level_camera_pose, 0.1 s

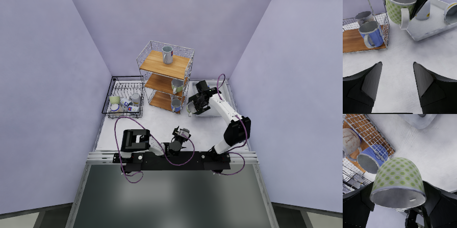R 149 776 500, -12 94 32, 47 34 -82, 83. L 72 815 351, 35 1 94, 92 16 -35, 58. Camera 956, -1 87 50, 100 1 0
R537694375488594532547534418083 L518704338535501594592516465058

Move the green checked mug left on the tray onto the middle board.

R534694369492595531541532415042 L518704338535501594592516465059
